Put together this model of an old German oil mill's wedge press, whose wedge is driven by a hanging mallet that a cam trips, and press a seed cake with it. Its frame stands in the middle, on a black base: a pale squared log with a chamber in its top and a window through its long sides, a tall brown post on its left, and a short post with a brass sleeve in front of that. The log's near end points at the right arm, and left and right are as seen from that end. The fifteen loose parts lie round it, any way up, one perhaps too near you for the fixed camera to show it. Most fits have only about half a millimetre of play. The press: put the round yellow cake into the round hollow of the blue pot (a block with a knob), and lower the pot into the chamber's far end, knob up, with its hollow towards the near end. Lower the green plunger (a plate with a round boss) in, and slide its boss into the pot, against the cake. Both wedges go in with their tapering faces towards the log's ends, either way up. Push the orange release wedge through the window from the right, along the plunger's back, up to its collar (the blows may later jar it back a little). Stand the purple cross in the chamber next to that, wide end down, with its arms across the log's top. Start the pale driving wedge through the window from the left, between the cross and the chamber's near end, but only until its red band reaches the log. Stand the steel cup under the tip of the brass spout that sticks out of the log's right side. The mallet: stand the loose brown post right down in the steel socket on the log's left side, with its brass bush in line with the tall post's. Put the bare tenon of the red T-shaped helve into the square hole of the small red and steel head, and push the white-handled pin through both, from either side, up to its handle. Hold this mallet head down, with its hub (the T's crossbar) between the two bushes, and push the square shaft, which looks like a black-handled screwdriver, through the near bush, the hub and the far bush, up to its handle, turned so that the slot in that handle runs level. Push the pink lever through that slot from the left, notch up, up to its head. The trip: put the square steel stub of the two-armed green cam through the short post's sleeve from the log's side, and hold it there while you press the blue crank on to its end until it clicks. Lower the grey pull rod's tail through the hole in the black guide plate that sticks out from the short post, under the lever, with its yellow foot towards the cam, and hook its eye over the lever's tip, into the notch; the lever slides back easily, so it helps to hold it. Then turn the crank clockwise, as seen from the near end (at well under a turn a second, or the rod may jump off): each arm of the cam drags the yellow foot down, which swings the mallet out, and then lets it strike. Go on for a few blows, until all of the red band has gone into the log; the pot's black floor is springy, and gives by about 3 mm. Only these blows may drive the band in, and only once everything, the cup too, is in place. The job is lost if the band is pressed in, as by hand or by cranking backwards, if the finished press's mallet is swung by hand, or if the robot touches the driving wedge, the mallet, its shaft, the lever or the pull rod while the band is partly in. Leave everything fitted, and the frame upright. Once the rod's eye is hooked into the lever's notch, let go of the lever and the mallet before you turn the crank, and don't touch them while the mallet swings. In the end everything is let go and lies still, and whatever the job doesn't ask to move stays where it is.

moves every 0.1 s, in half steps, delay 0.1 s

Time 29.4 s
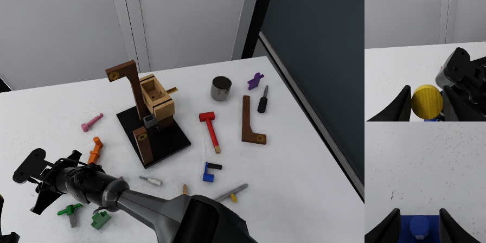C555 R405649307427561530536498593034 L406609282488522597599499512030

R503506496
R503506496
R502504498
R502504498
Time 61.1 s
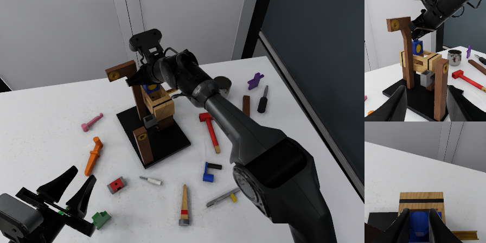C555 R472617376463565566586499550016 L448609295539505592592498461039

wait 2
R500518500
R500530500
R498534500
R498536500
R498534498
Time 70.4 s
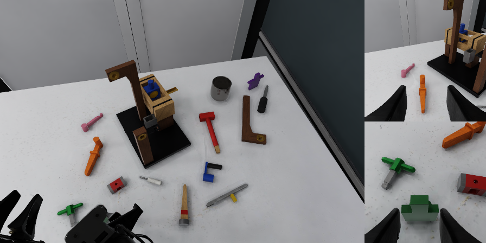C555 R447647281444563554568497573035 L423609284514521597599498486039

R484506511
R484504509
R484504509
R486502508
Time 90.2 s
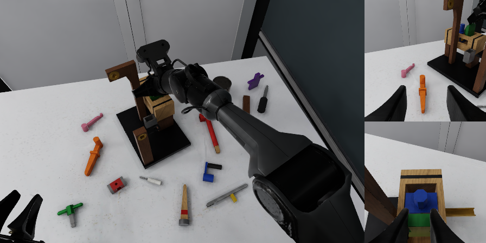C555 R477619368463565566587499550018 L423609284514521597599498486039

R500494500
R500494500
R500494500
R500494500
R500494500
R500494500
R500506500
R500516500
R500526500
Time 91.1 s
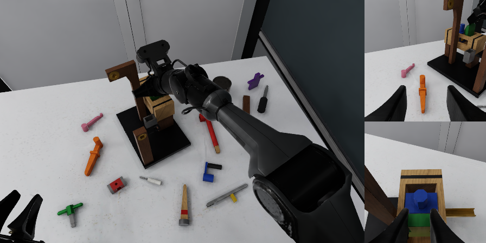C555 R477619368462564567587499550018 L423609284514521597599498486039

R500530500
R500526500
R500526500
R500530500
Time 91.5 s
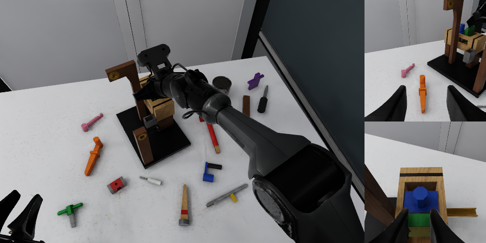C555 R477621368462563568586499550018 L423609284514521597599498486039

R500534500
R500534500
R500534500
R500534500
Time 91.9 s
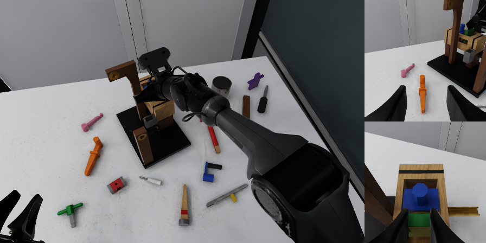C555 R477624368462563568586498550018 L423609284514521597599498486039

R500528500
R500522500
R500518498
R500516498
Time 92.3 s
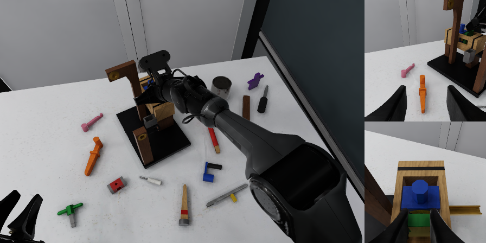C555 R477625369462563568586498550018 L423609284514521597599498486039

R500518498
R500516498
R500514498
R500510498
R500504500
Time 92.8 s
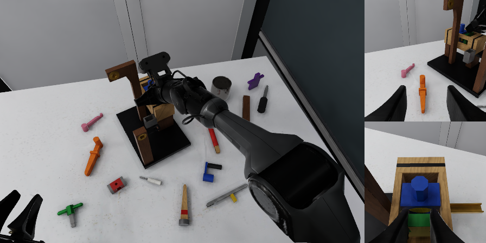C555 R477627368462564567586498550018 L423609284514521597599498486039

hold
hold
R497500506
R494500511
R491500517
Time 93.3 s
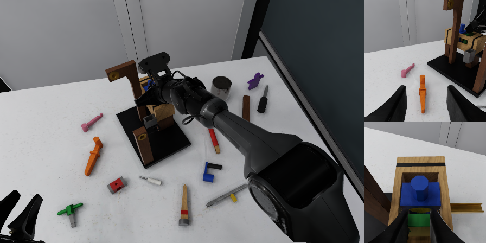C555 R477627369462564567586498550018 L423609284514521597599498486039

R491500517
R496500511
R496500511
R496500513
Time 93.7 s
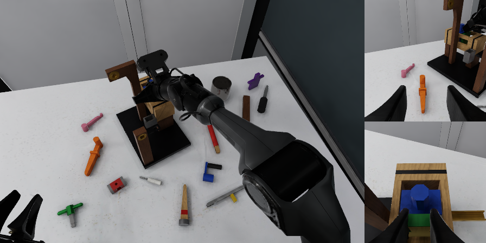C555 R475627371462564567586498550018 L423609284514521597599498486039

R496500511
R496500510
R499502508
R499502506
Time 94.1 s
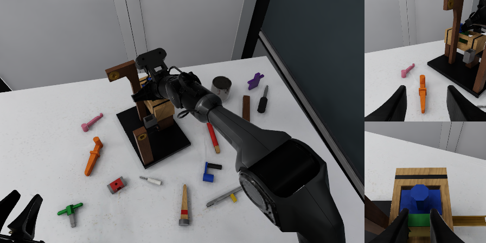C555 R474627373462564567586499551018 L423609284514521597599498486039

R499502504
hold
hold
hold
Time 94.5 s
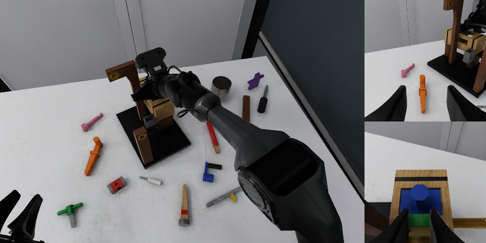C555 R474627373462564567586499551018 L423609284514521597599498486039

R502500502498502498514
R502502500498502498512
R502502500500500498509
hold
R498494500
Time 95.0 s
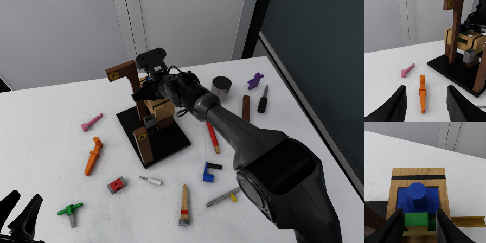C555 R475628374463565567587498550028 L423609284514521597599498486039

R498496500
R504484487
R510470475
R516452456502498502500
R516436442503496505500
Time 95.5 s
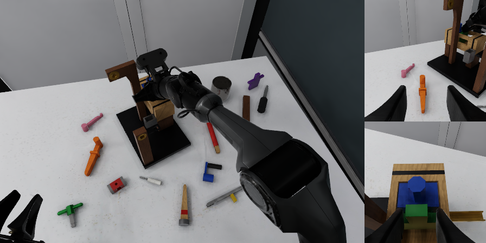C555 R476627371464565566587498550028 L423609284514521597599498486039

R491440436505488505506
R464450435509482506506
R444460436511478506500
R434470436511478508500
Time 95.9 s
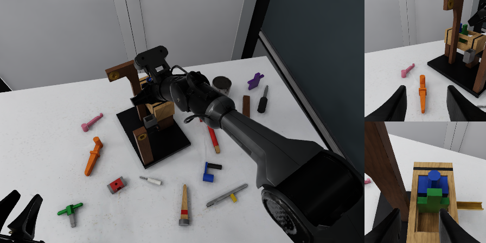C555 R475618361458563565583498555033 L423609284514521597599498486039

R431472440511478508500
R429472441511478508500
R428474443513478508500
R426476443513478508500
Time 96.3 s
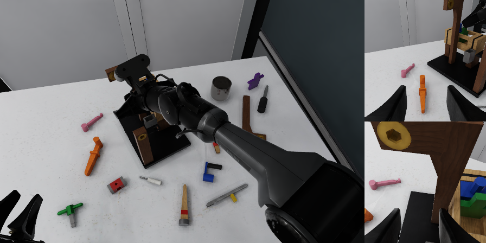C555 R463615351448559562576498565033 L423609284514521597599498486039

R428478443514478511500
R428484443512482510500
R428492445512486510500
R428496447512488510500
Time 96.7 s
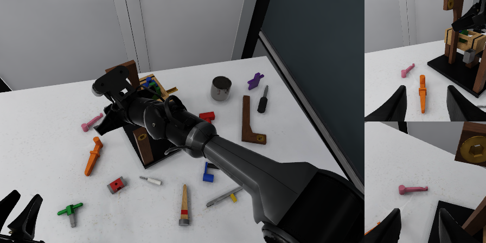C555 R451613341438553558567497574033 L423609284514521597599498486039

R428514455510494512500
R431534464506498513500
R434548473502502512500
R446564485500508512500
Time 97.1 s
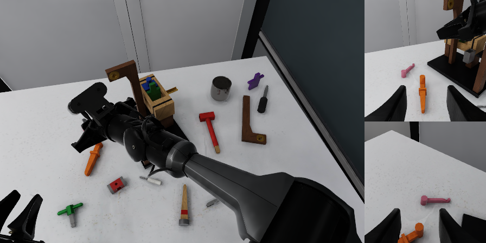C555 R439615333433546558564496577033 L423609284514521597599498486039

R456572497498514512500
R463572504498516514500
R482574511497520506500
R497572518496522499500
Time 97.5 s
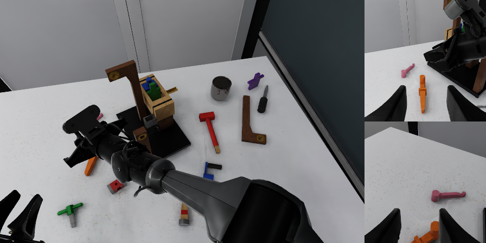C555 R432629332434544561568501573033 L423609284514521597599498486039

R507566519497524495500
R507548517499520496500
R504540515499514496500
R500532514500510498500
